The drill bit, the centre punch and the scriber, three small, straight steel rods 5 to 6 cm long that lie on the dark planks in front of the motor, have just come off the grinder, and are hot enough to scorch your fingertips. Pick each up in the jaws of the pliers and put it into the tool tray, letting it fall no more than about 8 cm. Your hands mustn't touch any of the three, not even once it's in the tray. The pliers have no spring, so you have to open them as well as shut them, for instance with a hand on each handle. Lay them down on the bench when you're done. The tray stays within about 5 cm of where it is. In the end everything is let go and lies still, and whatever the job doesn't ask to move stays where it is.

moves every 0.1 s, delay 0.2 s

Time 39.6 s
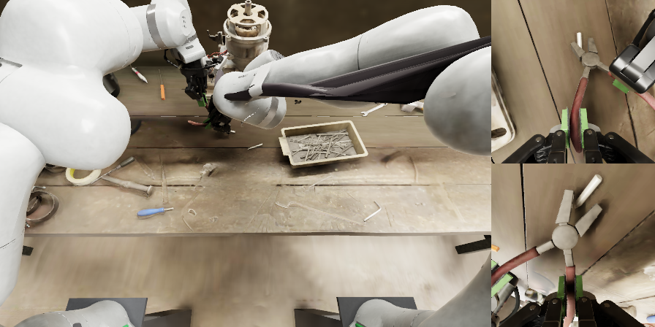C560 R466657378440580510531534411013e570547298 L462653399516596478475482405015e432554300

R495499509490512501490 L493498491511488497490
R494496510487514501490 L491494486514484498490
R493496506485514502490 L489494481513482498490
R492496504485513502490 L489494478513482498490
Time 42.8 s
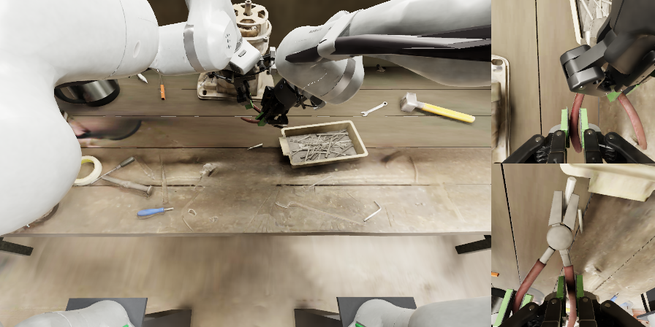C560 R513640367453588500528516405014e582521273 L506636381531595503502502400015e440531278

R547500482499501498490 L548504469496494493490
R544505484499501498490 L545508471496494493490
R539508486 L540512473496494494490
R531507489 L532511476496494495490
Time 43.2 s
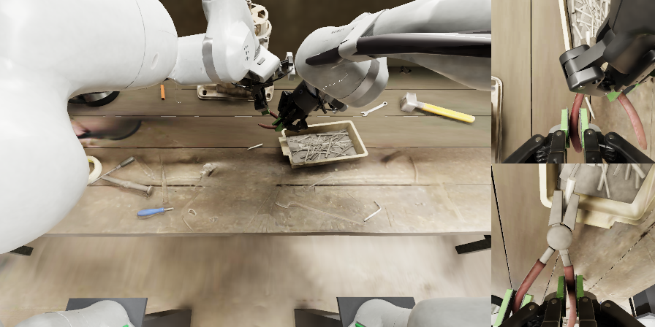C560 R526641362456590499532515406014e583518268 L518637376535594504504502400015e443532276

R522509493499502500490 L523512480496495495490
R515509496499503501490 L516512484497495496490
R510509499500503501490 L512511486497495496490
R507509500500504501490 L509511488497496497490
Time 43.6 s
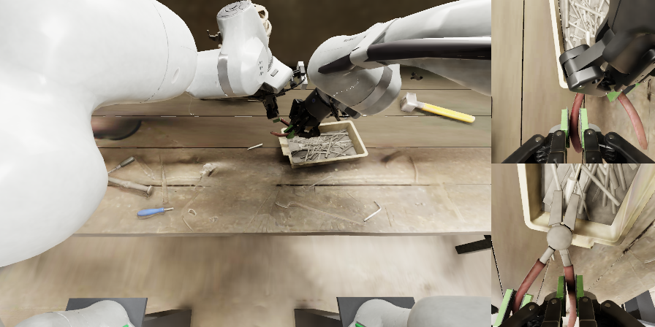C560 R533645359458591498533513407014e584518267 L525641372537593504506502400015e445534277

R506509501500504501490 L507512489497496497490
R504507502500504502490 L506509490497496497490
R501504502499504502490 L503506489497496497490
R498502501499504502490 L499504488497496497490
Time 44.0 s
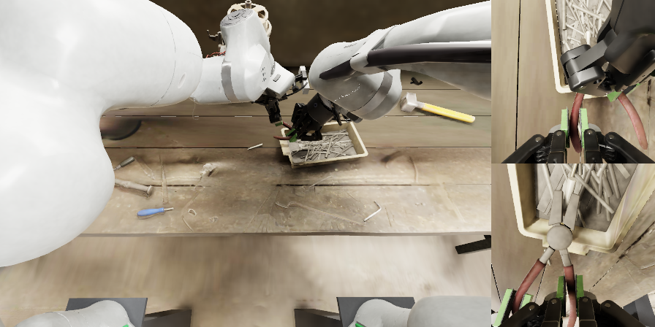C560 R535647358458591498534513407014e584518267 L527644371537593503506501400015e446535277

R495500499499504502490 L497502487498496497490
R494500499500504502490 L496501486498496497490
R494499499500504502490 L496501487498496497490
R495498500499504502490 L497500487498496497490
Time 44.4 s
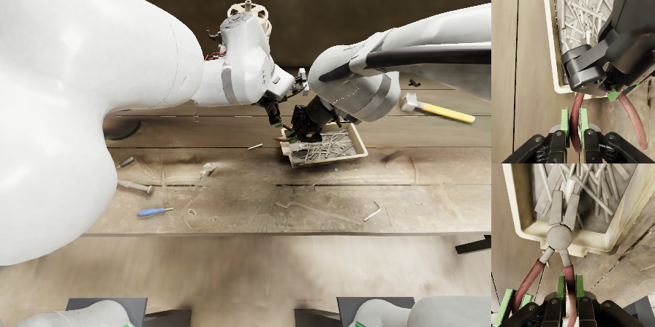C560 R534648357459591498534513407014e585518267 L526645371537593503507501400015e446535277

R495497500499504502490 L497499488498497497490
R496496501499504502490 L498498488498497497490
R496496501499504502490 L498498488498497497490
R496496501499503502490 L498498489498497498490
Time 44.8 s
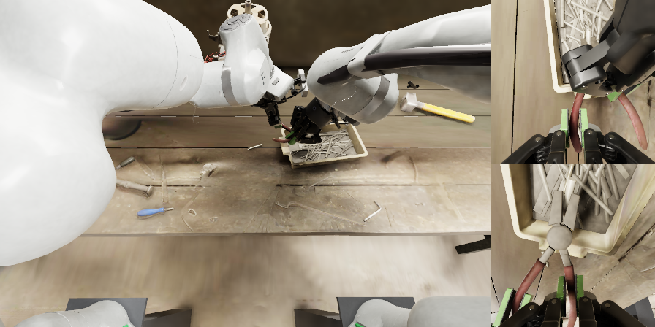C560 R534649357459591498533513407014e584518268 L526645371538593503507501400015e446535277

R497496501500503502490 L500498489498498498490
R499496502 L502498491
R501496503 L504497492
R502496503 L505497493
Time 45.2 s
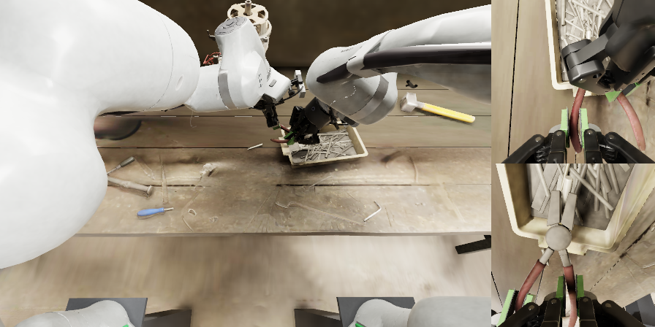C560 R533649356457590498531513406015e584518267 L524646370539592504510501400015e445534276

R502497504 L505497494
R502497504 L505498494
R502498504 L505499494
R501499504 L504499494
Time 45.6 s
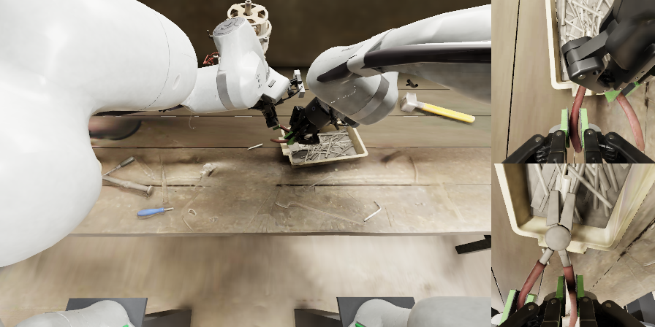C560 R533648356457590498530513406015e584518267 L525645369539592504510500401015e445533276

R500500504 L503500494
R500500504 L503500494
R500500504 L503500494
R500500504 L503500494
R500500504 L503500494
R500500504 L503500494
R500500504 L503500494
R500500504 L503500494
R500500504 L503500494
R501500498503496500490 L503501494496505500490
R502501492505492500490 L504502493494509500490
R502501490507489501490 L505502496492512500490
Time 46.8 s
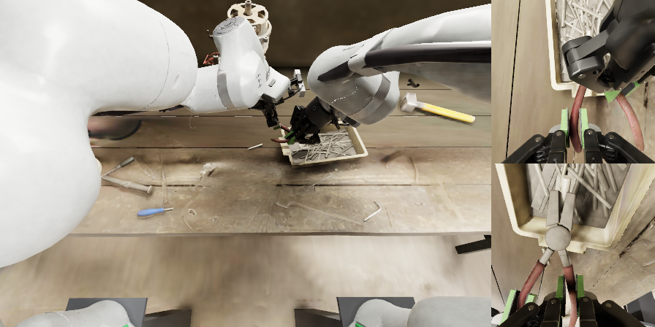C560 R533648356457590499530513406015e584517266 L525645369540592504510500401015e444533276

R503501491508487500490 L506502500492514499490
R505498494508488500490 L507500504493513500490
R507496496507490499490 L507497507494511500490
R502484497506490500490 L500486508495509501490
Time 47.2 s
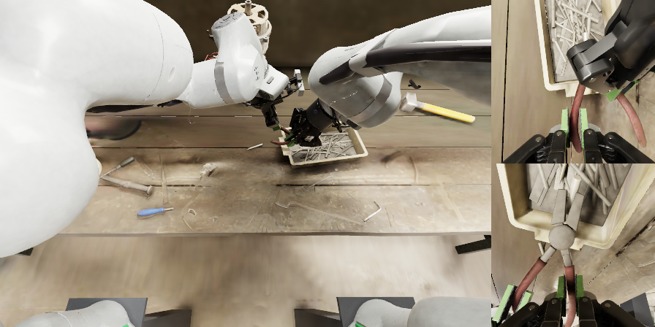C560 R532647353455589499537518409013e583516264 L525644368541591495503494400015e443534278

R495473496505489501490 L493475507496508502490
R480476496504487503490 L477478506496505505490
R467482496503485505490 L462484505497502508490
R458491497502484507490 L452492505498500510490
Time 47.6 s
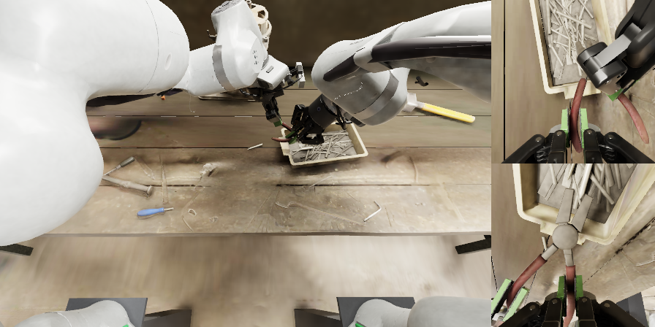C560 R531640353454589500541522412013e582515260 L524637369542590489500488401015e442534279

R452498499501483508490 L445499504497498512490
R448502500500483509490 L441503504497496513490
R448505502500484510490 L441505504497496513490
R446506504499484511490 L439506505498495514490
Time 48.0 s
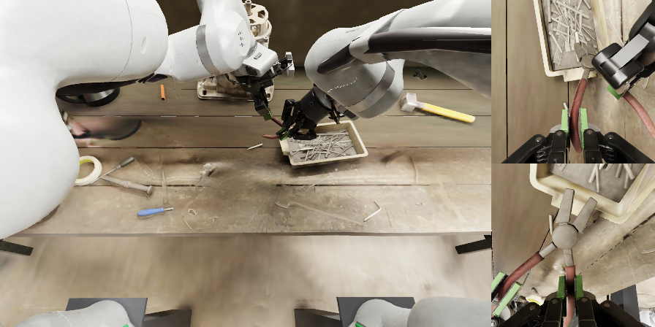C560 R522637352450587497548525416013e581515260 L514634369538592487503485401015e439531278

R446506505499484511490 L438506506497495514490
R447506505499484511490 L440506506497495514490
R450513506499485511490 L443513506497495513490
R455519506500486510490 L448519506497496512490
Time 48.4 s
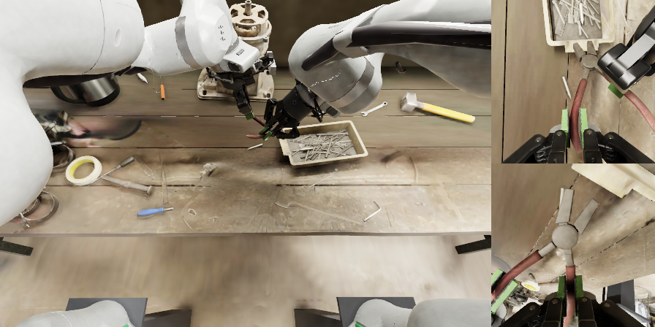C560 R509637353444582491554528421013e581518267 L499634370532594486510482402015e435528276

R461523505500487509490 L454523505498497511490
R467522505500488507490 L461522505498498510490
R476522506501491506490 L471522506499499509490
R484522506501492504490 L480522507500501508490
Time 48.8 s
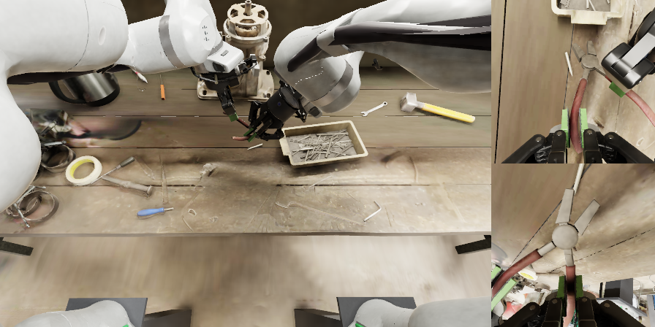C560 R499641353439578485558531424013e581522275 L488637370528595485517480403014e433527276

R490522506502493503490 L486522507501502507490
R493522506503494502490 L489521508501502506490e503509511
R494521506503494501490 L490521508501503506490
R494521506503494501490 L490521508501503506490
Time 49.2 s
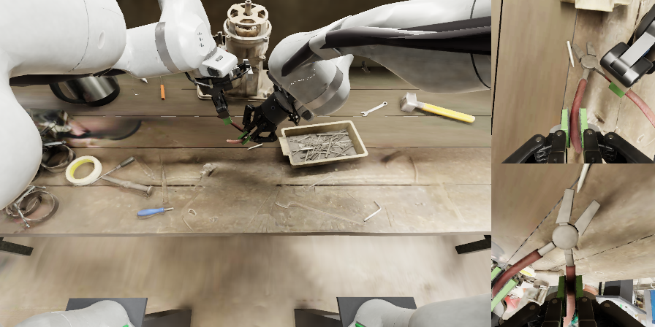C560 R496645353438576483558531425013e582526279 L486641370527595485519479404014e433528277

R494520505503494501490 L490520507501503506490
R494520506503494501490 L490520508501503506490
R494518505503494501490 L490518508501503506490
R494515505503494501490 L490515508500503506490
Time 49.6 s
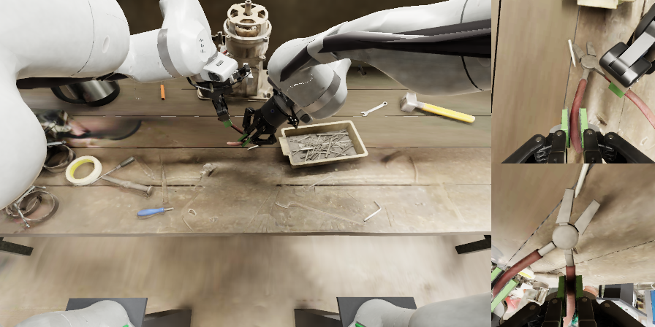C560 R496647353438576483558531425013e582527281 L486644370526595485519480404014e433528278

R494513505503494501490 L490513508500503506490
R494511505504494501490 L490511508500503505490
R495511505504494501490 L490511508501503505490
R495510505503495501490 L491510507501503505490
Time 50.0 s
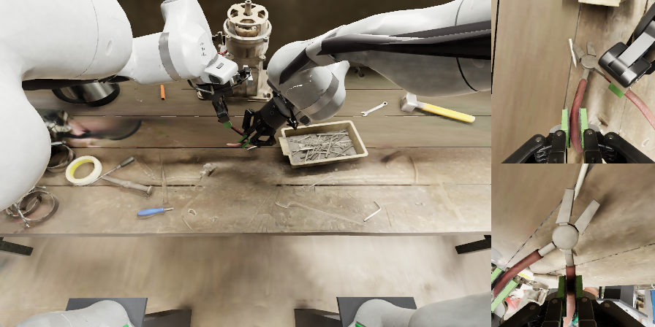C560 R496649353437576483558531425013e582528282 L485645370526595485519480404014e434529278

R496509504502496501490 L493509506500503505490
R498505503 L496506505500503504490
R500502502 L499502504
L500499502
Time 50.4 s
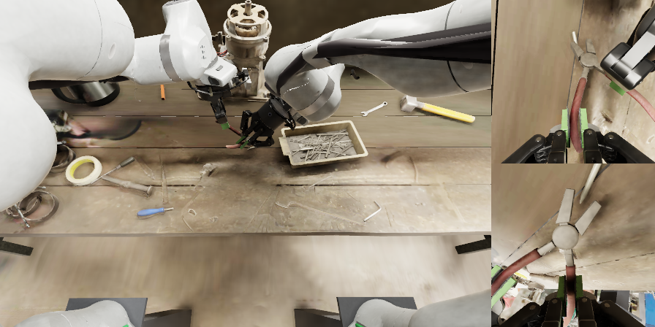C560 R494652355437576482562534429013e582530285 L483648371522597486518482403015e434530279

R501497498 L501498500
R502496497 L501497498
R502496496 L501497498
R502497496 L501498497
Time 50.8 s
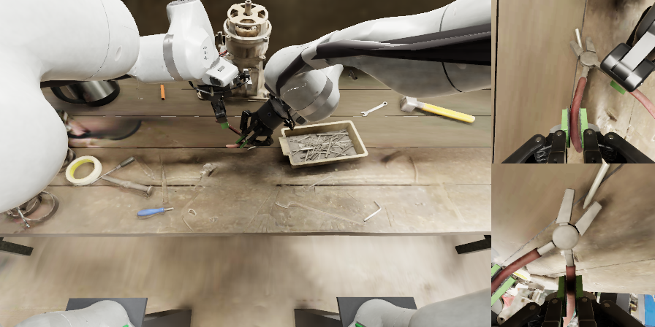C560 R494652356437576483561535429013e582531286 L483648372520597485517482403015e435531280

R502497496 L501498498
R502497496 L501498498
R502497497 L501498498
R502498497 L501498498
R501498497
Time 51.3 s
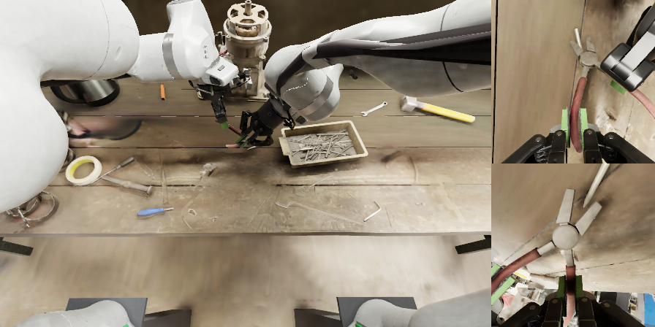C560 R494652355437576482562534429013e582531286 L483648372520597485517481403015e435531280

R501499497
R501499498
hold
hold
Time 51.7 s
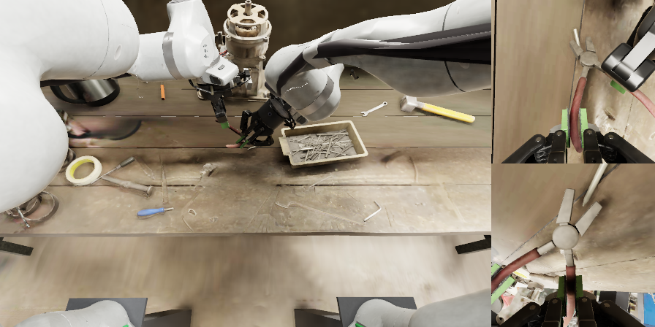C560 R495651355437576482562534429013e582530285 L483648372520597484517481403015e435531280

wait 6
R499505499500499500490 L499505501499500499490
R499509498501498500490 L498510502498501498490
R499514499 L498515503
R499519500 L498520504498502498490
R499522502 L498522506499503499490
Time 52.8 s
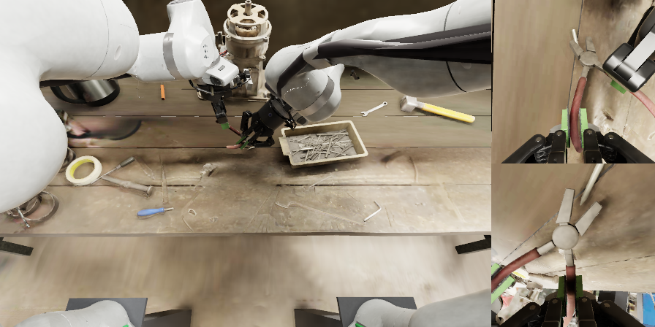C560 R495652354438576482562534430013e582530285 L483648371521596483517480404015e435531280

R498524503 L498524507500503499490
R496520507498503500490 L497519505504499501490
R494515511495507498490 L497514501507495502490
R491510513490512497490 L497508496511490504490
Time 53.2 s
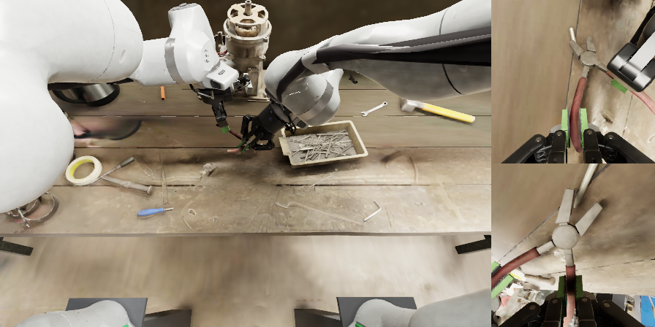C560 R495655353438576482563534430013e582531286 L484652370521596482518479404015e435531280

R489505515487515496490 L495502491514486505490
R486502515487514496490 L493498490514486506490
R485500513487512497490 L491497489514487507490
R485501510489509498490 L490498492510491506490
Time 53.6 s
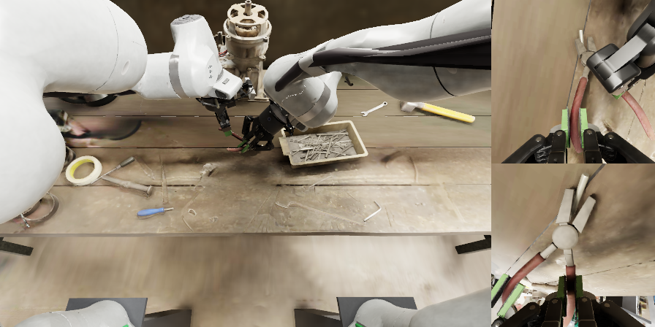C560 R496657356439578483554525420013e581532287 L485653368520598495529489405014e436529276

R487501510491508499490 L492499494508493505490
R489502511493507499490 L495501497505496503490
R491502512494506500490 L497502499503497503490
R492497512494506500490 L498497500502498503490
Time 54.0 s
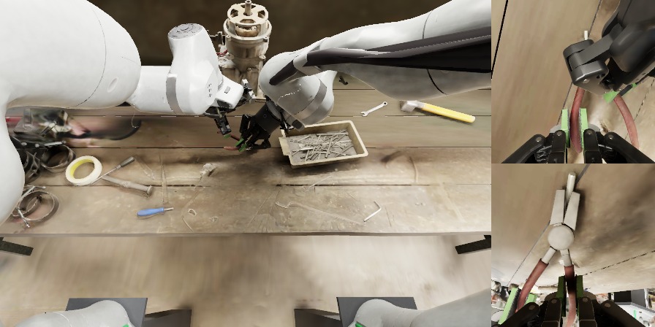C560 R494656355440578482551520417014e579532287 L484652365517598504537498407014e436525271

R493492513495506500490 L498492501502499503490
R493480512496504501490 L498480503501500502490
R494470511497503501490 L498470503499502501490
R498455510498503500490 L502455503499503501490
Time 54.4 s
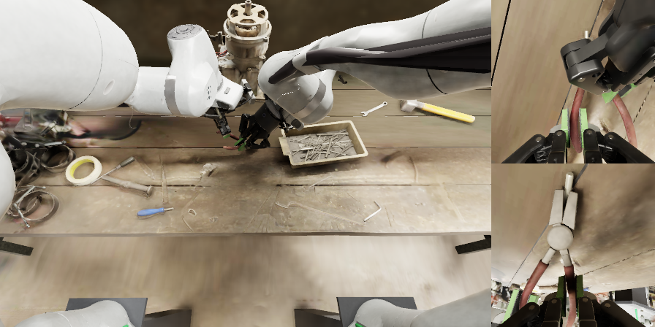C560 R493655356440578481551519416014e579532286 L483650366516598505537499407015e435523269

R502443510498505500490 L506443503499503501490
R516449512499508497490 L521450505500506498490
R529460512500512495490 L535461506501509496490
R532475511500513494490 L538477505502510496490
